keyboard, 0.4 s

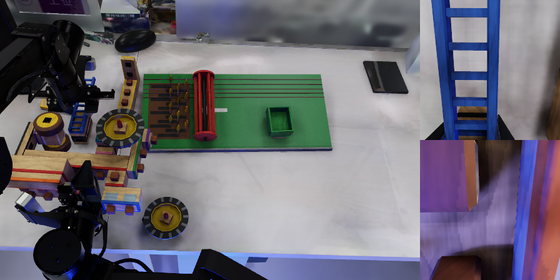R -192 589 336, -1 -1 100, -2 -100 -1, 31. L -262 659 525, -1 98 18, 100 0 2, 31. Camera 701, 4 82 57, 100 -4 0

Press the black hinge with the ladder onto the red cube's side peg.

R> x31 L> x31
